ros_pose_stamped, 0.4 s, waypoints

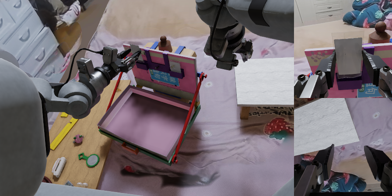R 582 -260 359, 48 -17 -86, 34 94 0, 48. L 634 91 365, 91 -34 -22, -35 -94 0, 38. Camera 1 -193 860, 61 29 -74, 19 -96 -22
right_pose: {position: {x: 0.5815, y: -0.2597, z: 0.3592}, orientation: {x: 0.168, y: 0.950, z: -0.046, w: 0.259}}
right_gripper: {position: 0.0478}
left_pose: {position: {x: 0.6341, y: 0.0910, z: 0.3648}, orientation: {x: 0.768, y: -0.139, z: 0.615, w: 0.110}}
left_gripper: {position: 0.0384}

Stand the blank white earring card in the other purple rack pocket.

right_gripper: {position: 0.0484}
left_pose: {position: {x: 0.6411, y: 0.0890, z: 0.3636}, orientation: {x: 0.767, y: -0.137, z: 0.617, w: 0.110}}
left_gripper: {position: 0.0000}
